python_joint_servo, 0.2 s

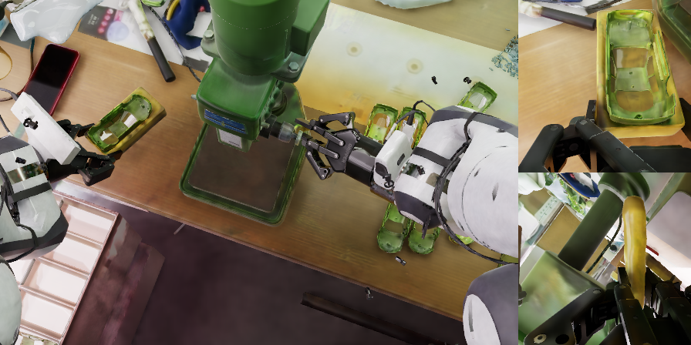R joints 23 8 -15 -153 129 116 156, 480 -81 151, 56 78 -27, -74 32 -60, 18. L joints -21 8 32 -150 -102 139 -35, 482 293 93, 52 -53 -67, -71 -71 0, 74. Camera 104 0 1097, 29 0 -96, -1 -100 0
right.servo_j([0.405, 0.137, -0.257, -2.678, 2.247, 2.032, 2.718])
right.gripper.move(0.018)
left.servo_j([-0.375, 0.133, 0.550, -2.615, -1.789, 2.422, -0.617])
left.gripper.move(0.074)

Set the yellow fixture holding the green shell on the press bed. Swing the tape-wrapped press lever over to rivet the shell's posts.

right.gripper.move(0.000)
left.servo_j([-0.381, 0.133, 0.549, -2.617, -1.736, 2.397, -0.612])
left.gripper.move(0.034)
